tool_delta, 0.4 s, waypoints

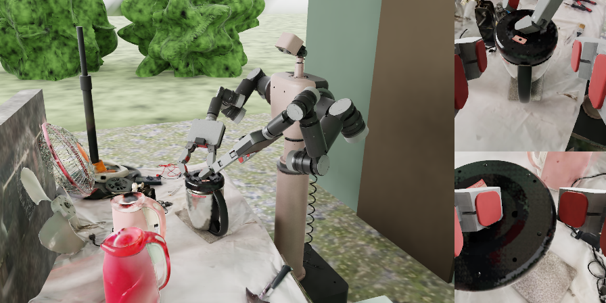R -145 697 1603, -27 71 -65, -92 1 39, 37. L 6 593 1491, -49 64 58, 77 0 64, 106. Camera 930, 0 34 94, 100 0 0

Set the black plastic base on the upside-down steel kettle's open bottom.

R501499494500500500537 L497501500500499500500
